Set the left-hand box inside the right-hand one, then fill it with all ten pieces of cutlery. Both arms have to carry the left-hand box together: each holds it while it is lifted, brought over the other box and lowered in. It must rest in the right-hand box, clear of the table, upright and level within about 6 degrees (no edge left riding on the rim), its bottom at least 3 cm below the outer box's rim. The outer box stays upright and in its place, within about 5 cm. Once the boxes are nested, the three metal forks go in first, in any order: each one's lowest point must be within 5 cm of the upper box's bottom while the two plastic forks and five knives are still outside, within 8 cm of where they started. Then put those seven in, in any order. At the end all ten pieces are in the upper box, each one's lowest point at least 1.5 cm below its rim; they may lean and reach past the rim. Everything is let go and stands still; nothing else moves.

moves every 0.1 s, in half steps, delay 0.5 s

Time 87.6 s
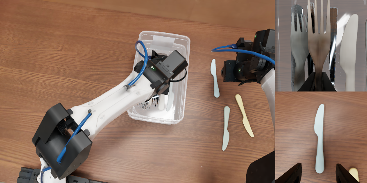C572 R579659320502593536600499497042 L512668313504593536599502485009

R490632514492504501500 L509402505
R491622510490504502500 L518354513509500494500
R494580513 L513338516514500489500
R494552515 L499348516517498491500
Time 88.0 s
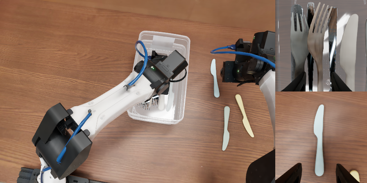C572 R580663322503592538600498497042 L512668312503594535599502485032

R492526512 L459392507515498495500
R491514508 L428420506516500497500
R491506506 L378456498514500500500
R491506506 L346482500513498504500
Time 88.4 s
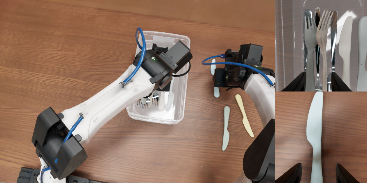C572 R580684323502594535600499496042 L512650312503594534599503485032

R491506506 L332500492509500507500
R491506506 L338506489507504507500
R492506503500502498460 L362510489503506506500
R496504503500502498460 L385510489501508504500
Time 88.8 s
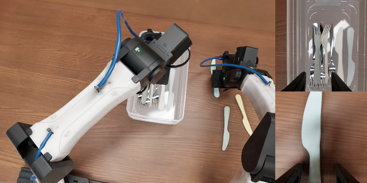C572 R580686324502594535600499496042 L503635311508591542599498485032

R498502500500502500482 L426512492501510504500
R500502500500500500488 L454514493498510502500
R498502500500500500488 L484514499496508503500
R498502500500498500488 L494512501496506501500
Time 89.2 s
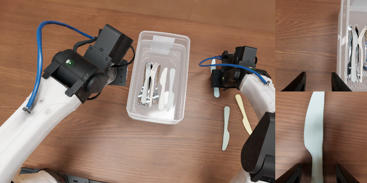C572 R580687325503593536600499496019 L473633310505587548599500489032

R498484498 L500512502
R498466498 L500512502
R493420497 L501510504
R490372500 L499508504
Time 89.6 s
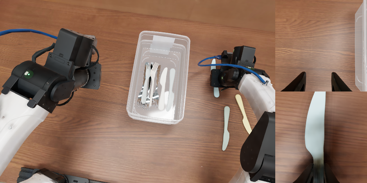C572 R579687325503593536600499495014 L463633308505586550599501487032

R483326507512500498490 L499508504
R479292518522500496490 L501508504
R479296520526500496490 L500508502
R483318517523502494490 L500508502
